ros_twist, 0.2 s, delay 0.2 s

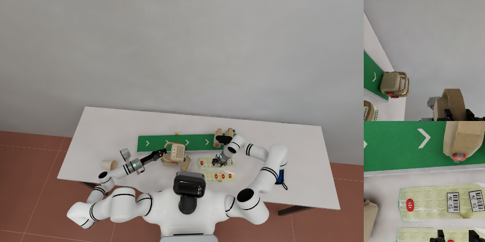R 302 -194 92, 2 12 -99, -2 -99 -12, 41. L 300 125 308, 49 -87 -6, 0 -7 100, 22. Camera -120 2 1398, 49 2 -87, 1 -100 -2

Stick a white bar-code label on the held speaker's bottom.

right_twist: {linear: {x: 0.006, y: 0.001, z: -0.020}, angular: {x: -0.10, y: -0.02, z: 0.02}}
right_gripper: {position: 0.042}
left_twist: {linear: {x: -0.003, y: 0.000, z: -0.001}, angular: {x: -0.06, y: 0.01, z: 0.01}}
left_gripper: {position: 0.001}
